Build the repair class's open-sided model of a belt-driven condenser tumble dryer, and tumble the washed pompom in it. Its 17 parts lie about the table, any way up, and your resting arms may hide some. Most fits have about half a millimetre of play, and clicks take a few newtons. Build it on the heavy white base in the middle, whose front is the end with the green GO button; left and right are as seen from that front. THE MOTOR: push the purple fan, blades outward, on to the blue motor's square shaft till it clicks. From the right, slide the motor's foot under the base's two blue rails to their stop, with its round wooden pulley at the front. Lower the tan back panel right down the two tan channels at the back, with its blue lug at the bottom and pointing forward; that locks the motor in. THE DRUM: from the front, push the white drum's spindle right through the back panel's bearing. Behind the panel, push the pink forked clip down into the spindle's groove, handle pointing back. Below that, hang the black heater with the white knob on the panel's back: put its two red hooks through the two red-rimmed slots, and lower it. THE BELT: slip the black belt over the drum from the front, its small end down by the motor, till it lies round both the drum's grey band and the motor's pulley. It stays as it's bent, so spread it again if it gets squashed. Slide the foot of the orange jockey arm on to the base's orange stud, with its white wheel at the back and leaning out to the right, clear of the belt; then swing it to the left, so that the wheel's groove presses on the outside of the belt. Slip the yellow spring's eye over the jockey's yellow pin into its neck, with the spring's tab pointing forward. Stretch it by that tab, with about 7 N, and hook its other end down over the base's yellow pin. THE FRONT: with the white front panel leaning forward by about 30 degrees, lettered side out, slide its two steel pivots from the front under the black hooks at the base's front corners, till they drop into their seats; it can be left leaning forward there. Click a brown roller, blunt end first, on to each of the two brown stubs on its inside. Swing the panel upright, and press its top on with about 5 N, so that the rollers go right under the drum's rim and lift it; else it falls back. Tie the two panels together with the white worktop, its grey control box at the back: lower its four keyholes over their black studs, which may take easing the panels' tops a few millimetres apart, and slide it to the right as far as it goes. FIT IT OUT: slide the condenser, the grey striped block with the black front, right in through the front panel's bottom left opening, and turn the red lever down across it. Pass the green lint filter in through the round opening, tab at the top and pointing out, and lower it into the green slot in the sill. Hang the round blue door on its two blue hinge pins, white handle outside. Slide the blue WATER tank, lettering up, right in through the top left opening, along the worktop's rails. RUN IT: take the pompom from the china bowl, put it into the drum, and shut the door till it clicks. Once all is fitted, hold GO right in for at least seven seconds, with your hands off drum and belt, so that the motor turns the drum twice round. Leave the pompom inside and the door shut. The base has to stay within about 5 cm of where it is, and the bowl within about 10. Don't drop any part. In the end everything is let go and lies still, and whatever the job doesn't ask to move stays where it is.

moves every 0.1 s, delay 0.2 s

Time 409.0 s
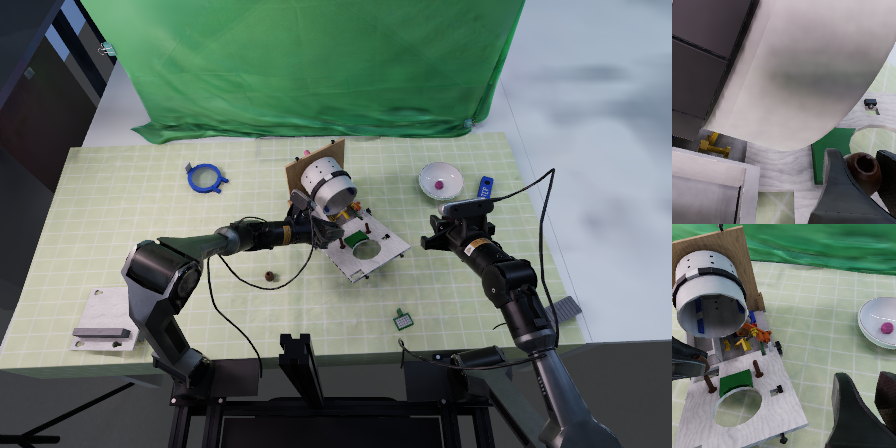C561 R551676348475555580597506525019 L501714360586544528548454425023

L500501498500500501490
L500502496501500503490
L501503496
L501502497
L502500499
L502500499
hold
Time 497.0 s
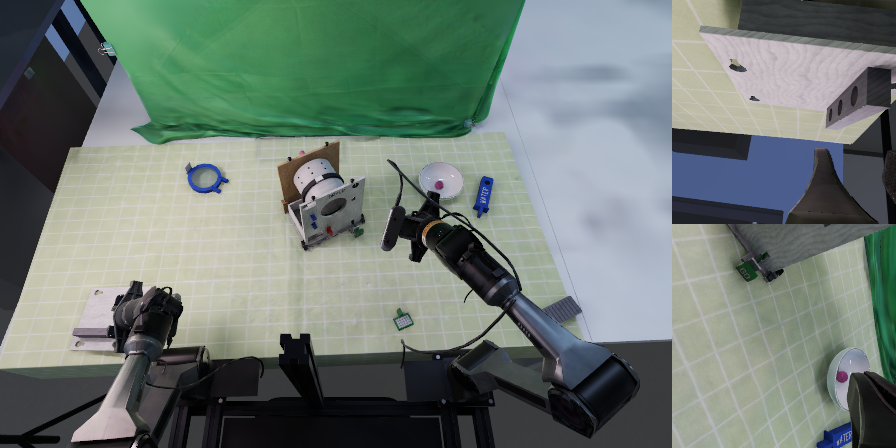C561 R539687354486572568524436573000 L378713304427568508497510400035

L499500498
L499500498
hold
hold
hold
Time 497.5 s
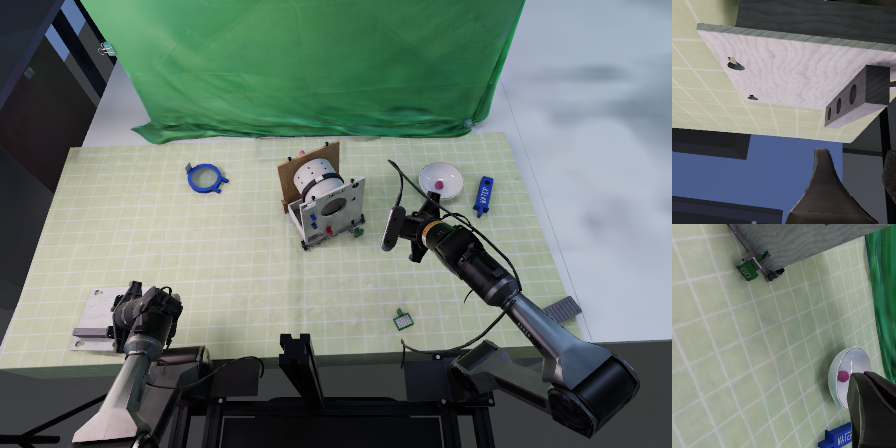C561 R539687354486572568524436573000 L378713304427568508498509400035

hold
hold
L492506498498501501500
L485511496497501502500
L480517497495503502500
L479520499494504501500
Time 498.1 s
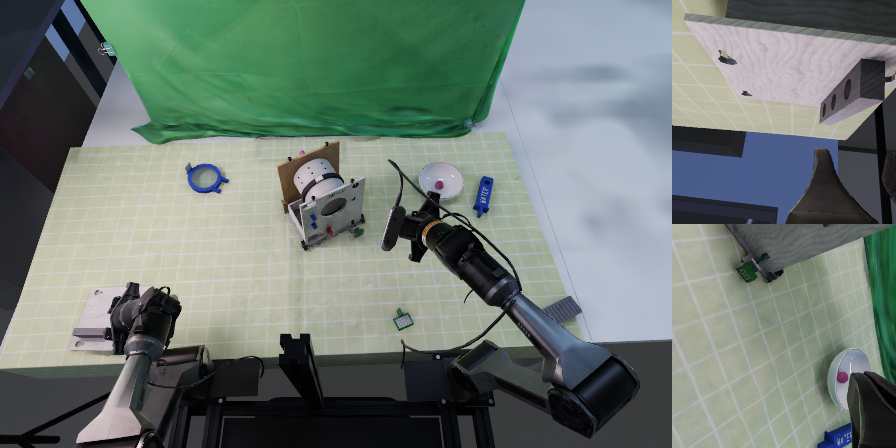C561 R539687354486572568524436573000 L375713302425566505501508400035

L480521500494505500500
L482520500495505500500
L488516500496504499500
L494517502499503499500
L499518502
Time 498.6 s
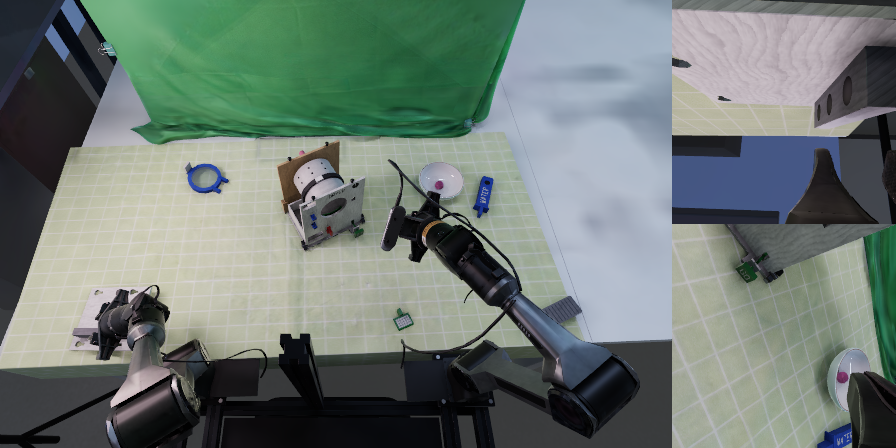C561 R539687354486572568524436573000 L366719301423564502497500400035

L501519502
L502514501
L503513501
L503514500500500497500
L503515500500499497500
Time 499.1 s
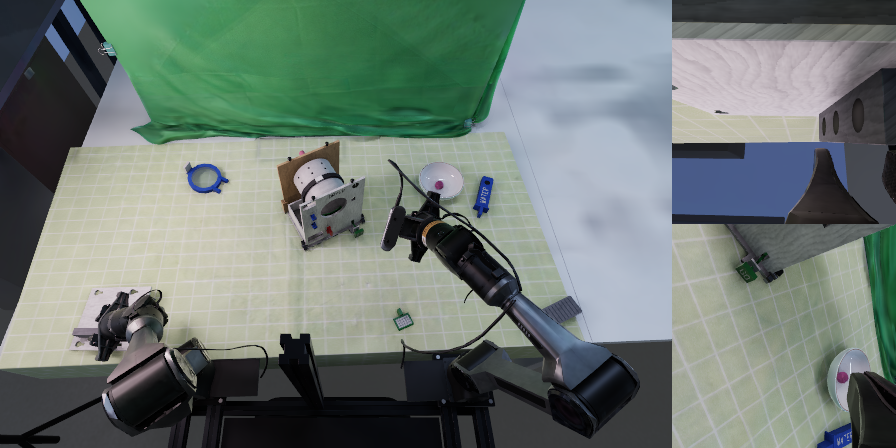C561 R539687354486572568524436573000 L365723301422563504495499400035

L503515500500500497500
L503514500
L504511499
L504509499
L505508498
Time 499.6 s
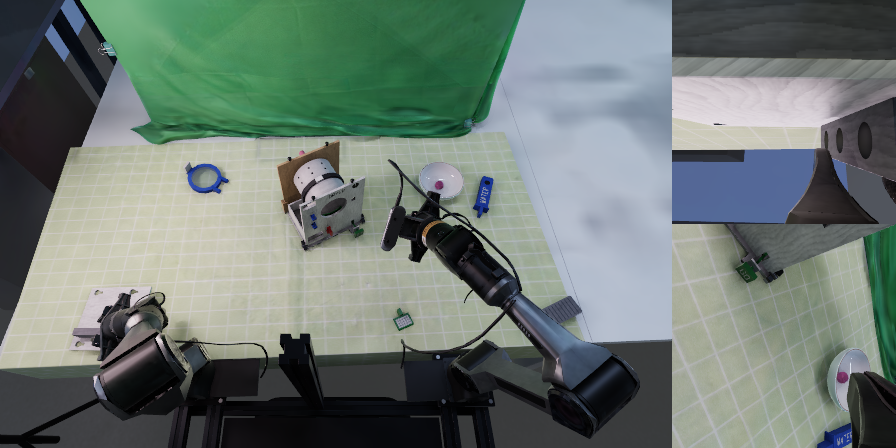C561 R539687354486572568524436573000 L364726302423563504495499400035

L505508498500499497500
L505508498500499497500
L505508498
L504506498
L503504500
